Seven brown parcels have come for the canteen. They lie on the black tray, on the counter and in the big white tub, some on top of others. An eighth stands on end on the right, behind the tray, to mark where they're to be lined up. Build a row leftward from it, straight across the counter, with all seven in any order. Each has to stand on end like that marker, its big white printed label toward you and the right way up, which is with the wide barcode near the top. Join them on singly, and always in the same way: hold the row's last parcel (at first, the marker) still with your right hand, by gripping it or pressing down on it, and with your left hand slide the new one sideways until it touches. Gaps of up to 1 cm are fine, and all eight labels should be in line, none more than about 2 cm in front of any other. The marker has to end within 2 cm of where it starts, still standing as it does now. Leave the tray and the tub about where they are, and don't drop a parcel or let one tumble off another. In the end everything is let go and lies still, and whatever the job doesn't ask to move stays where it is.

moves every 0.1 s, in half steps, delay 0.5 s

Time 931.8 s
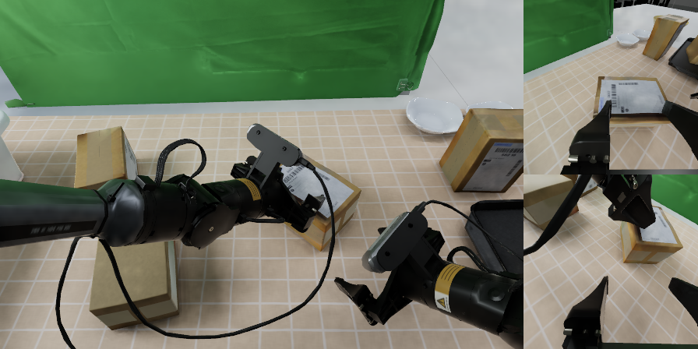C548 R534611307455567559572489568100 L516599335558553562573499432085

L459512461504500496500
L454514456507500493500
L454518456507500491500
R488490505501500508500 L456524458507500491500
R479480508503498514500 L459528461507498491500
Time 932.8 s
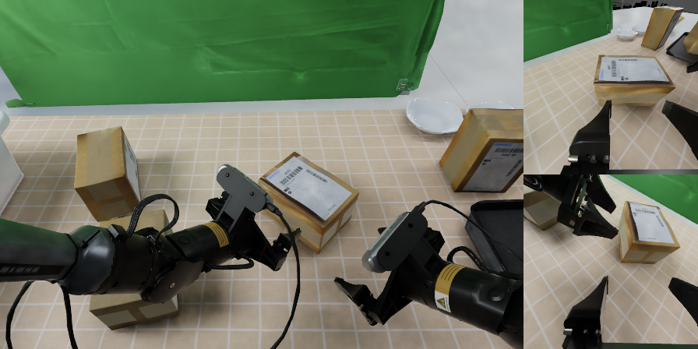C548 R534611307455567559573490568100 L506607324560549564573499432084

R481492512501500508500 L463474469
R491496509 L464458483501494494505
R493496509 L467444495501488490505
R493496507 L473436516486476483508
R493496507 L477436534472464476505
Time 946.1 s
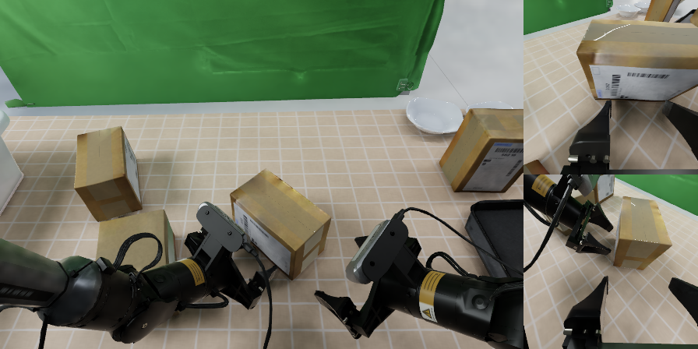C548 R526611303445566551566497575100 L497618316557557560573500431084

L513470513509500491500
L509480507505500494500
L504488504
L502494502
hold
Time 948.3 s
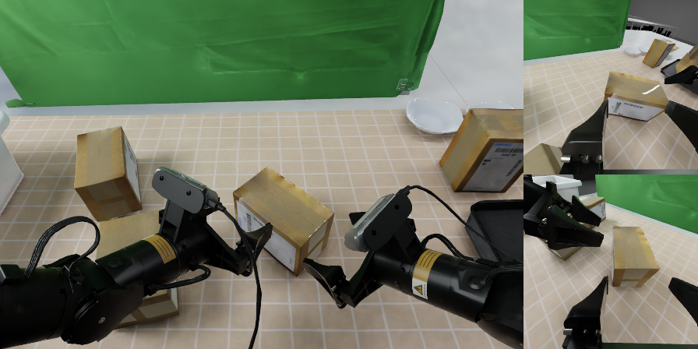C548 R522603310441555559572503570100 L492592319556541571582481446094

R500498502 L512470519425462444500
L516472519423464442500
L520474518421468443500
L524472518421472441500
L523470516423478442500
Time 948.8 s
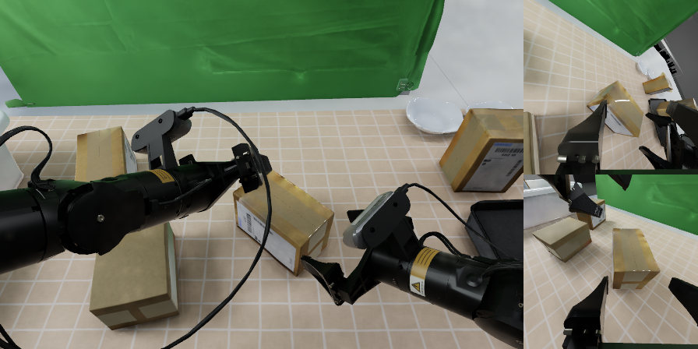C548 R522602310440554559572503570100 L490582329550555567577436496098

L523470514425482442500
L521478508440488455500
L518486502455494468500
L512500497472498482500
L507508493483502491500
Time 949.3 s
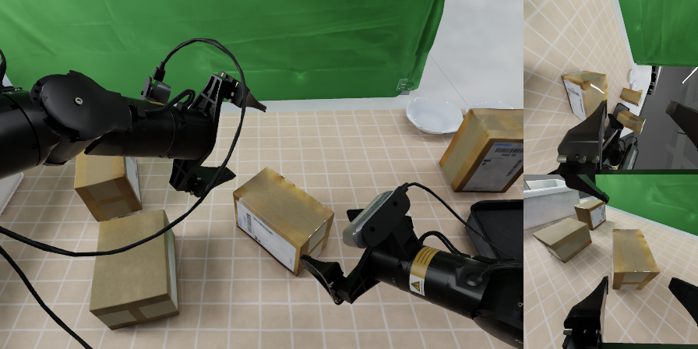C548 R521602310440554559572503570100 L492574335559562552539422548098

L505512492490504497500
L505512492492504499500
L505512494492504499500
L505512494492504499500
L503510494494502499500
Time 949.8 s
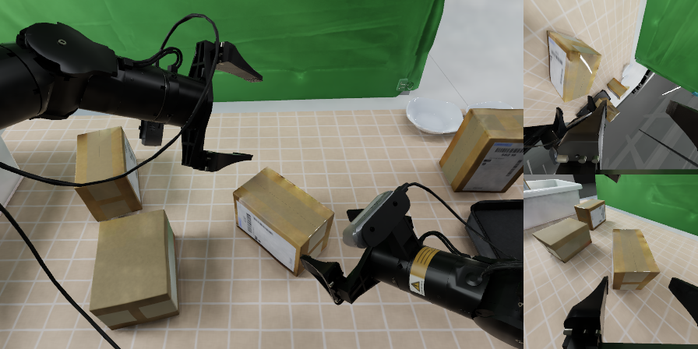C548 R521602310440554559572503570100 L494569338570559540515433573098

L504506496
hold
L500504498
hold
R495504506
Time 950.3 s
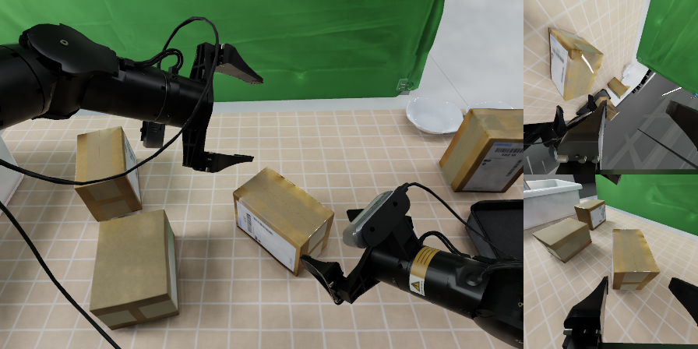C548 R521602310440554559572503570100 L494570338571559538515435574098

R489510513
R482514520
R478516522
R476516524
R474518522
R466522527
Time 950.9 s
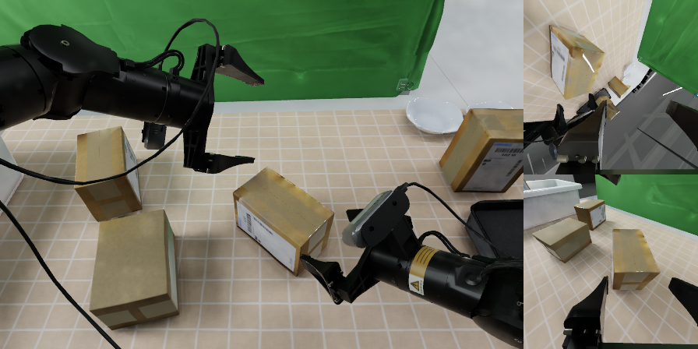C548 R521602311440554559572503570100 L495571337572559537514435575098

R461524534
R461524535
R463524533
R473516518502500500462
R485508507502500500462
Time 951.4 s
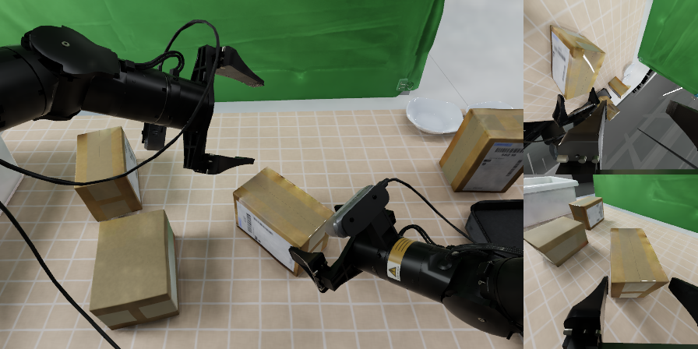C548 R517606316441554559572504569100 L495571337571559537514435575098

R494502501502500500477
R498502498500498498481
R496502498500498498481
R496502498500498498481
hold
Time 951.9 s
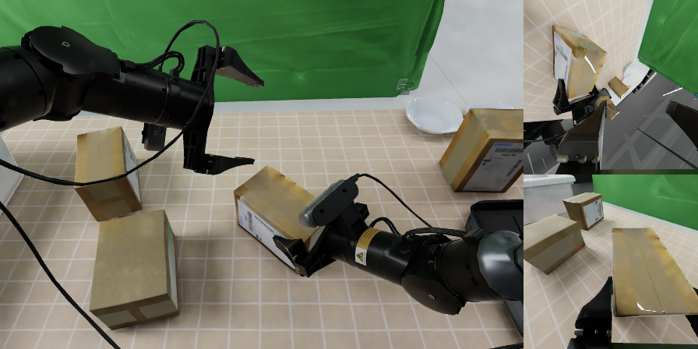C548 R511611322441554560572504569083 L495571337571559537514435575098

R498498498502498500490
R498484498
R500470498
R512452497488512505490
R522434498477526510490
R534430499460546526490
R540434497451560534490
R544444494444568545490
R543450492442570549490
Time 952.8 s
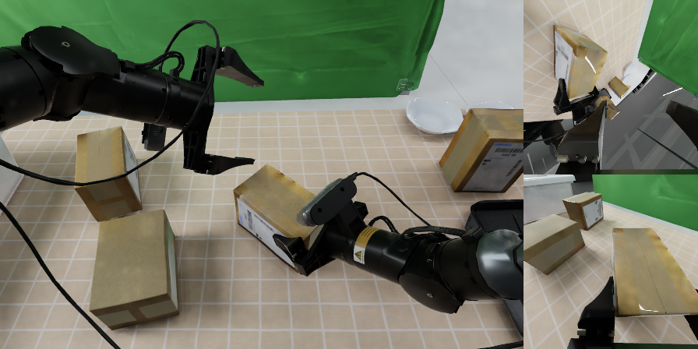C548 R511610323441555560573504568082 L495571337571559537514435575098

R539456489442570553490
R537460487442568553490
R535464485442568553490
R537468485442568553490
R535472483440568551490
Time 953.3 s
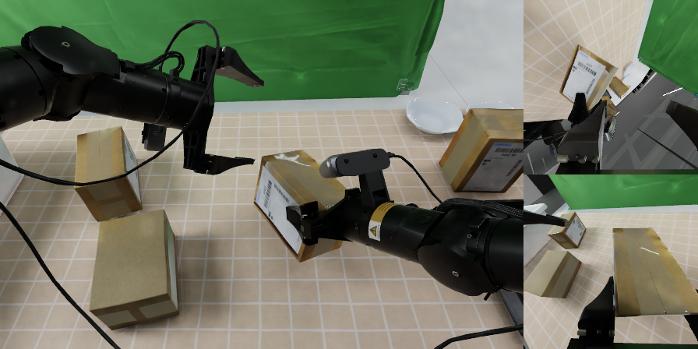C548 R518599323452563561588533534081 L495571337571559537514435575098

R532476481440568551490
R530482477438568550490
R530486475438566548490
R530492473436566546490
R528494472436566544490
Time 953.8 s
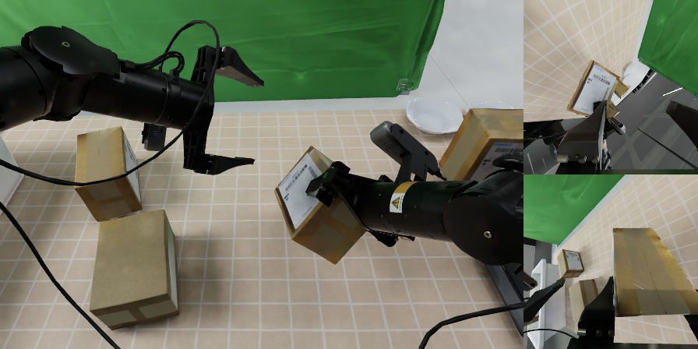C548 R526594320458573554573563473081 L495571337571559537514435575098

R525502468433566540490
R523510468431564538490
R523524466429562534490
R521532464429560532490
R514538471444544525490
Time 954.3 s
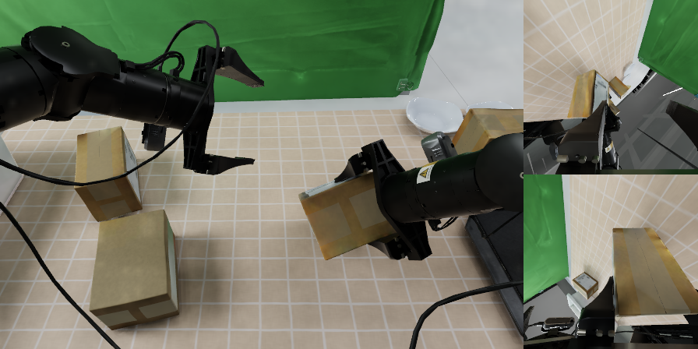C548 R532593316457581541527555421081 L495571337571559537514435575098

R506540475460532520490
R500530482475516512490
R501518486485510507490
R501506490492506503490
R501504492494504503490
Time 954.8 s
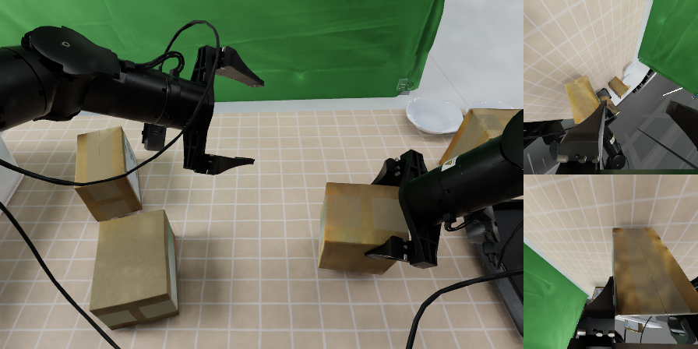C548 R538597310452585523479514403081 L495571337571559537514435575098

R501504492494504503490
R501504490494502503490
R501504492
R499502494
R500500496
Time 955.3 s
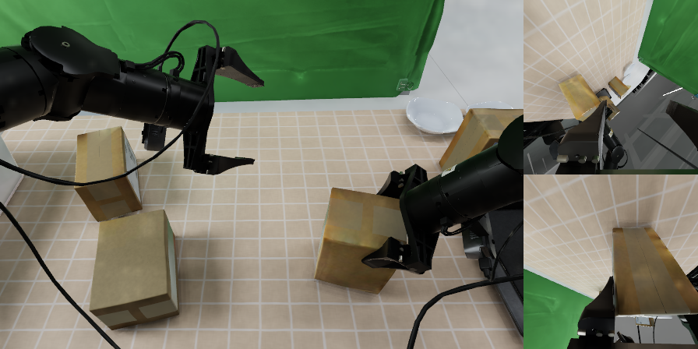C548 R538601309449584518470502405081 L495571337571559537514435575098

hold
hold
hold
hold
hold
R498504500 L505510494494504499500
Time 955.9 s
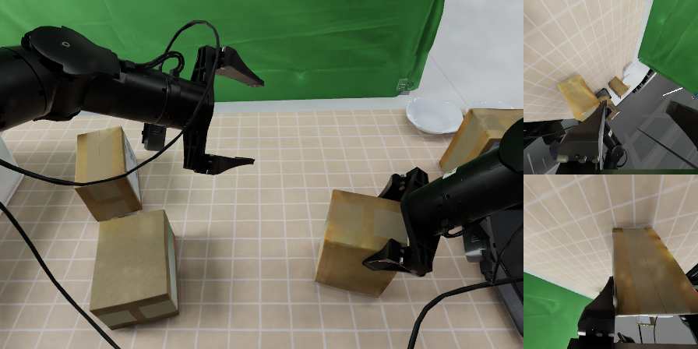C548 R538602308448584517469500405081 L495571337571559537514435575098

R496508498 L511522489488506497500
R498518498 L529560467463514495500
R498524500 L544594450445520491500
R498518502502500500505 L556622433423524487500
R499510506 L562632422412524483500
R499508506504498498519 L569628418412520483500
R501508506502498498518 L571620418416518485500
R506498503502498498511 L561586437443512491500
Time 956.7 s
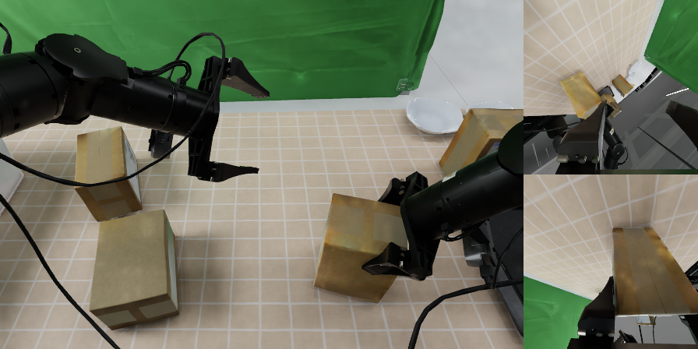C548 R538603306448584515468497405081 L497577334574561528517443580098

R512488501 L550556455465506495500
R524462496 L532522479486502497500
R538438493 L517506492494500497500
R543422488 L508500499
R545418484 L504498502
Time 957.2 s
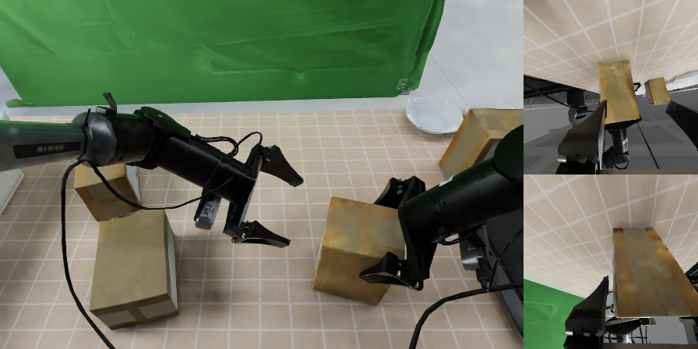C548 R538605306447584515468497405098 L510605318580557482527492596098

R539434491506500495500
R536448499509502493500
R557446513526500480500
R580434523541496468500
R605422527554492455500 L502496500
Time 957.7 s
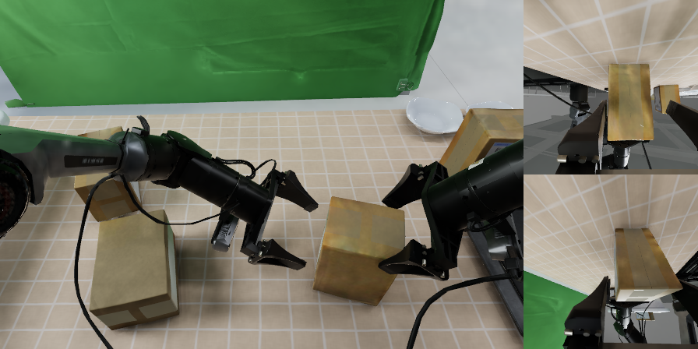C548 R543596306447583516468498405099 L515610314581553475528502596098

R617416524557490445500
R596432518546490450500
R573448512533494459500
R543468508522496476500
R525478508515498487500
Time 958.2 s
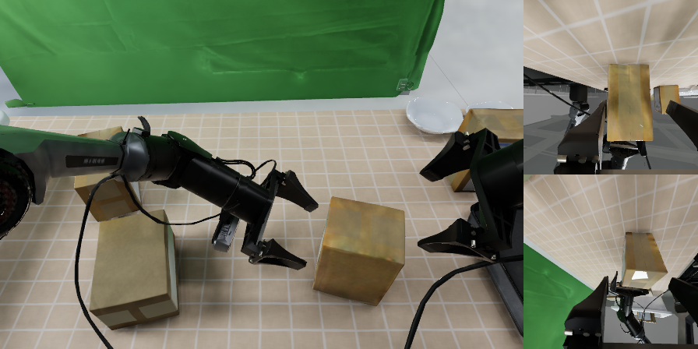C548 R554583309455585529468514407099 L515611314581553475528502596098

R515484507509500491500
R510486505507500493500
R508486505508500495500
R508486505508500495500
R506488505508500495500
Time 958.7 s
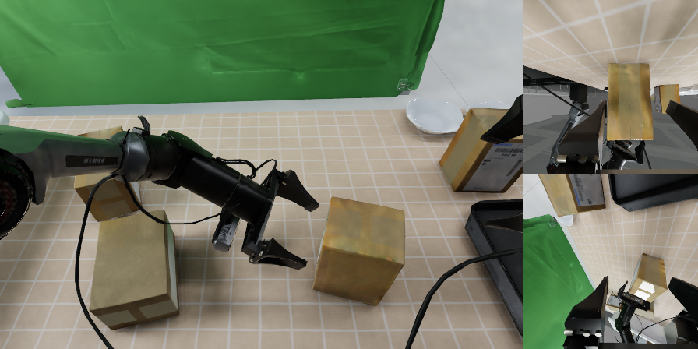C548 R569574311474585546480541411099 L515610314581553475528502596098

R504492504506500495500
R502496502
hold
hold
hold
hold
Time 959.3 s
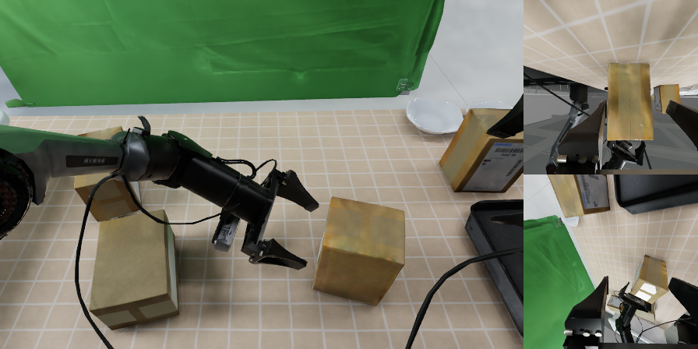C548 R570572312475584548481545413099 L515610314581553475528502596098

L508504495
L515508493
L523514488
L525520486
L527524490
L527528492
L533534491
L539538491
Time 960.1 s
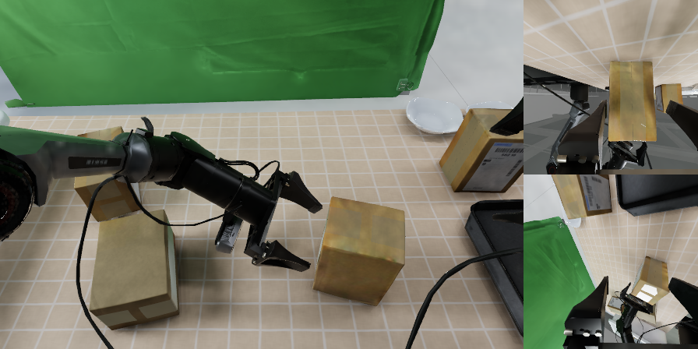C548 R570572312476584549481546413099 L516610313581552474529502596098

L541536492
L542534496
L526524502502498502464
L512516505502498502464
L503510506502498502478
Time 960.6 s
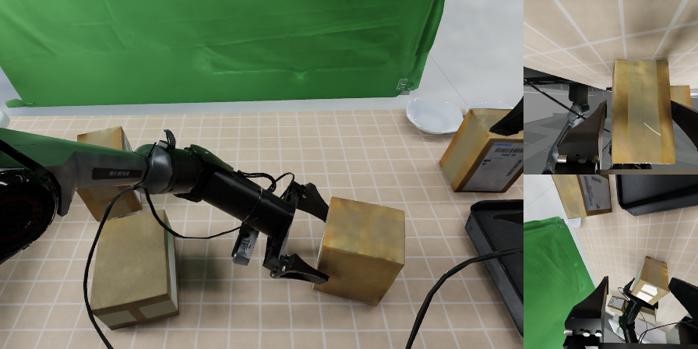C548 R570572312476584549481546413099 L524614309581552473529503596098

L501510506502498502482
L498510504502498502482
L498510504502498502482
L498508504
L500506504
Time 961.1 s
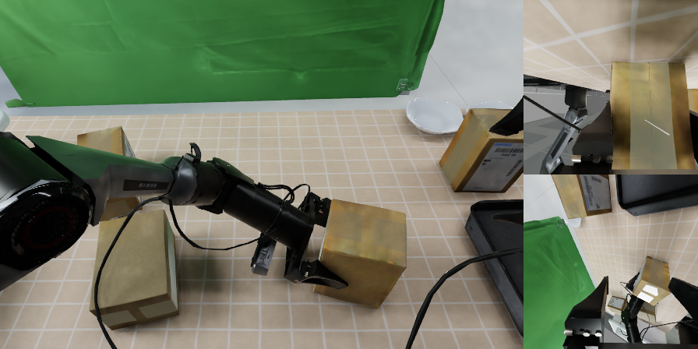C548 R570572312476584549481546413099 L530618307581552473529503596081

L498492504
L498478502
L486460503516506505490
L476440504533512507490
L462430505557526509490
L452430506575534512490
L446440507585540513490
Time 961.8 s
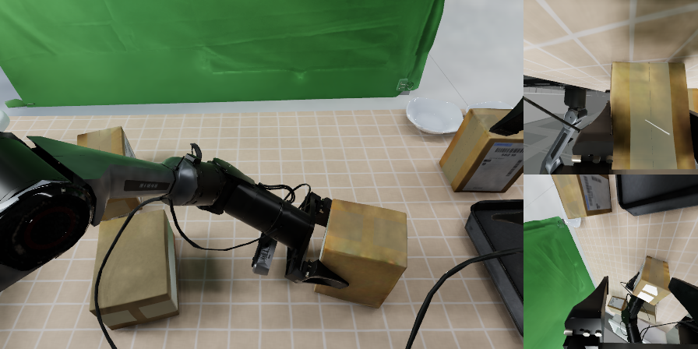C548 R570572312476584549481546413099 L530618308582552474529503596081

L442450507590544514490
L442466505588548518490
L444474503588550522490
L444482505586552525490
L444486507585554527490
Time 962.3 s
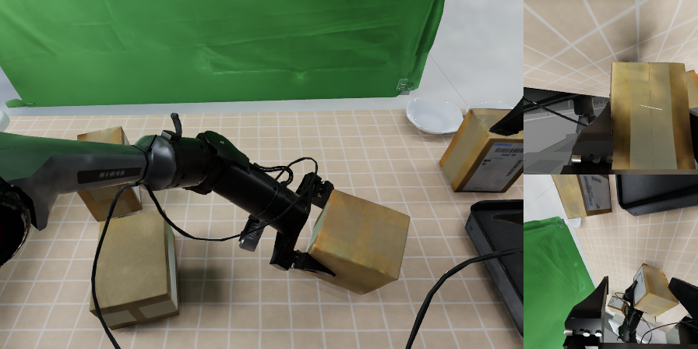C548 R570572312476584549481546413099 L525608310575564482542476588081

L443492511581556529490
L443498511579558531490
L445502511577560533490
L445506513575562534490
L445510515573566536490
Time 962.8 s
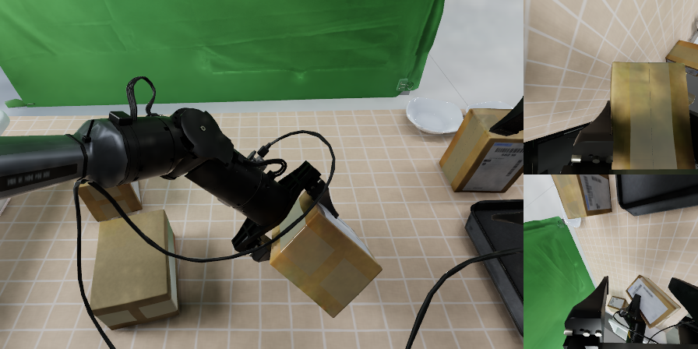C548 R570572312476584549481546413099 L515600313562579500571444542081

L447512515570566538490
L449518516566566538490
L451522516562566539490
L463526515547550528490
L475528514534536519490
